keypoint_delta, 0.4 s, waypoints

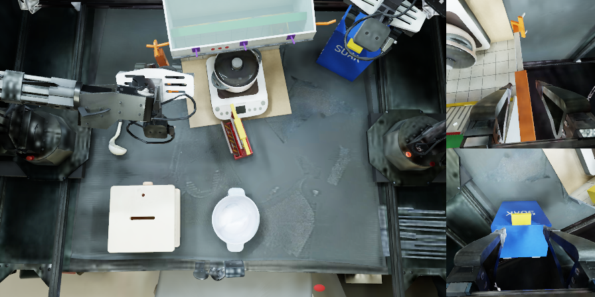R 313 657 390, -4 100 -4, -86 -1 51, 55. L -131 677 318, 0 78 63, -100 -1 1, 35. Camera 870, 0 98 20, 100 0 0

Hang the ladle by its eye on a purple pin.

R500500500504500498496500502 L496463466499501500508500498
